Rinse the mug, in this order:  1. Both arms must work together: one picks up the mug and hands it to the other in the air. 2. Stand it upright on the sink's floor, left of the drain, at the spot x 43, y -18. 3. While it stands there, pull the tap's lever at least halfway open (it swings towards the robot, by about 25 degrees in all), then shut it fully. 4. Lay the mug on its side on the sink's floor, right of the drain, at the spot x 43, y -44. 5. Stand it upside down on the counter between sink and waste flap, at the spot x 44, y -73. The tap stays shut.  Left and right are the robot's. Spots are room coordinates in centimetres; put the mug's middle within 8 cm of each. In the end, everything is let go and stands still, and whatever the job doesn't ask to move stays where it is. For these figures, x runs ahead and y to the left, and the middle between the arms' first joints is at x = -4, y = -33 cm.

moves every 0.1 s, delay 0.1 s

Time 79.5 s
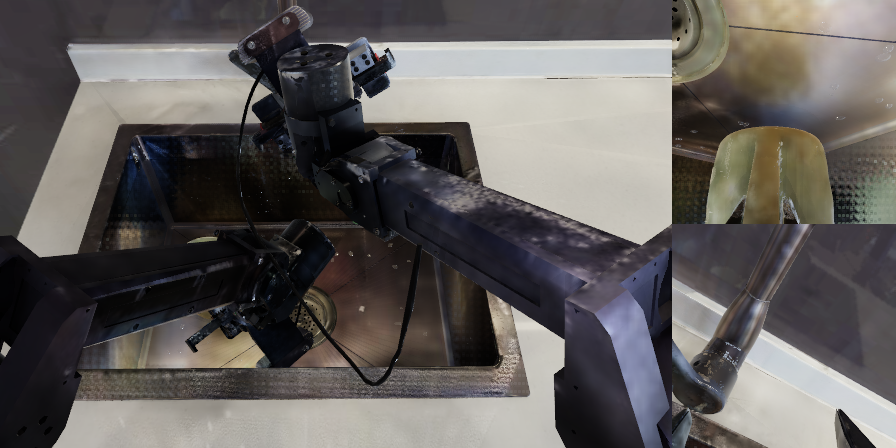C553 R493603385493527596586453519071 L463666346461582541428501430013

R532491492494510511500 L511489503496493489490
R537493491492511513500 L513490502494492487490
R530494491493509511500 L512491504496493489490
R529492491494509511500 L513494501495494489490
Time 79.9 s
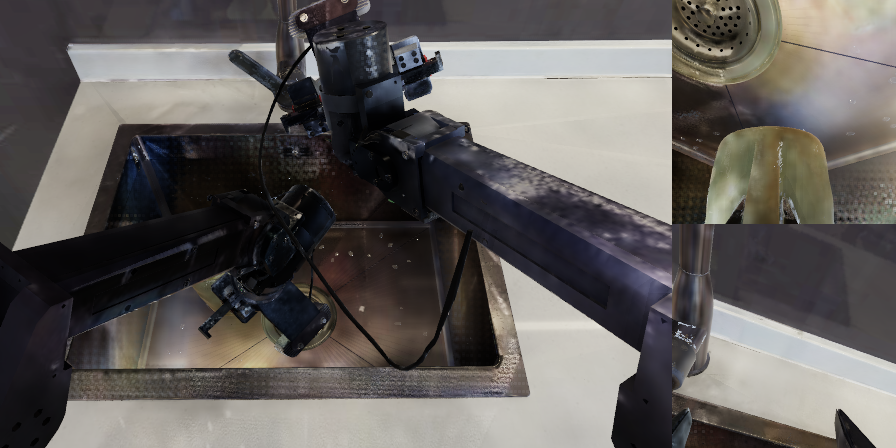C553 R505599383500535594594467512071 L468662348472590534435509424013

R534494490492510512500 L514494500493493488490
R528495491493508510500 L514494500495494489490
R528493491494508512500 L515493502495493488490
R533493490493510514500 L517493501493492486490
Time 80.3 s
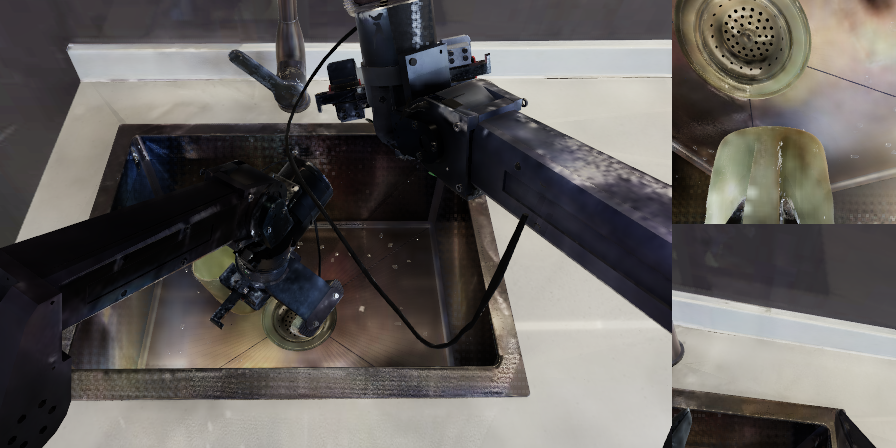C553 R516598380505544590598480504071 L473659348483595526443512419013

R525493491494508511500 L514495501494494488490
R520496491494509510500 L514495500494494487490
R518501490492511511500 L518496500492493485490
R512507487490513513500 L523496500491492481490
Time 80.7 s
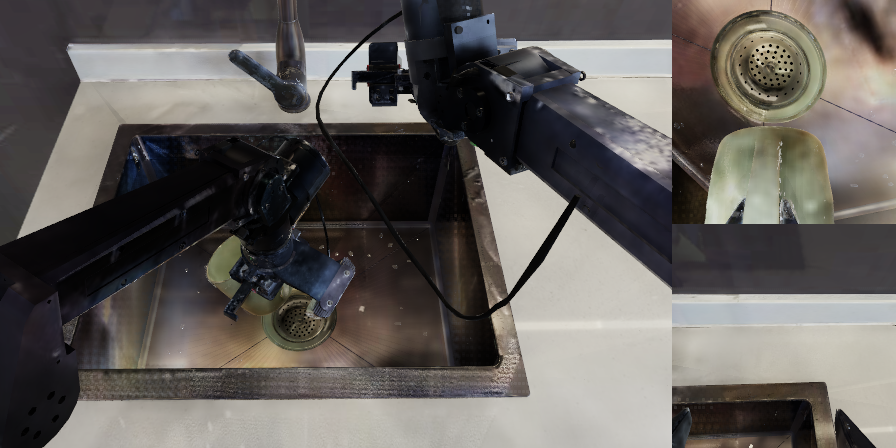C553 R525596378509553585600494493071 L478657349496598518452514413013

R507511488491514513500 L525497500490491480490
R505518488490514511500 L525497499490491479490
R505522488489515510500 L526497499490491479490
R506519488490515510500 L528496499490491478490
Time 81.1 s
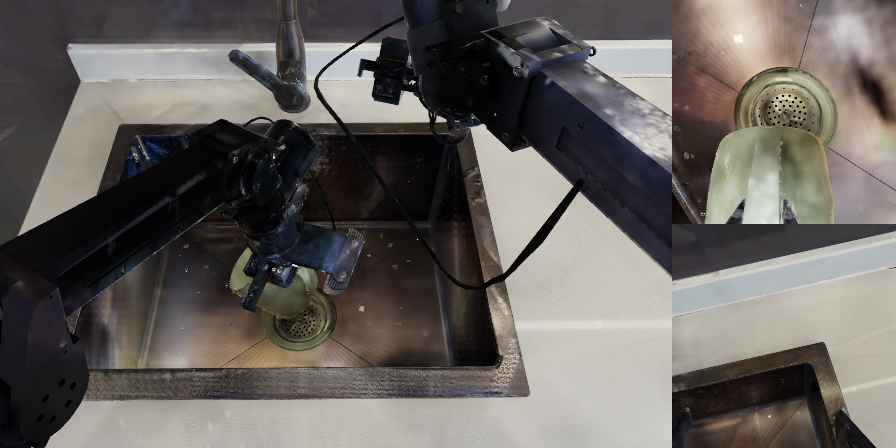C553 R527600374513564576597507477071 L485656350517598509467514407013

R505518488490515510500 L529495501490492478490
R504518487490515510500 L529495501490492477490
R503518487490515511500 L529494501490492477490
R502519486490515511500 L530495502490491476490
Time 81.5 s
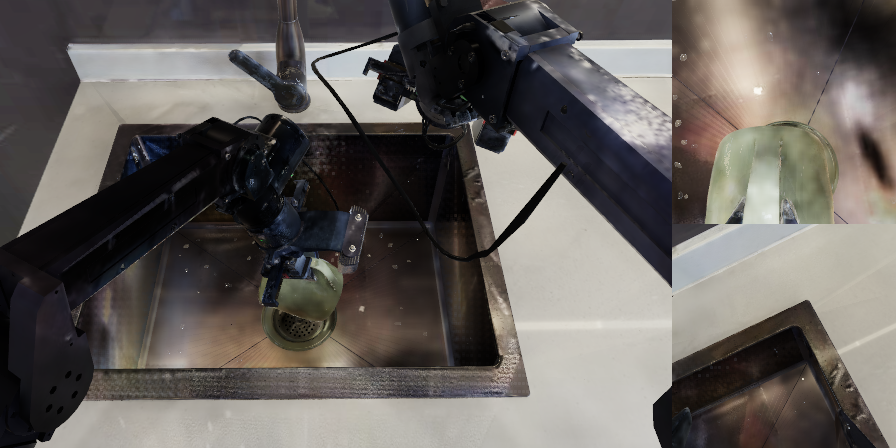C553 R528605371517574565590516459071 L492656350538593502481510402013

R503518487489514511500 L530497502490491476490
R503519487489514511500 L530497502490492476490
R503519486489514511500 L530495502490492475490
R504519486489515510500 L528499502491494477490
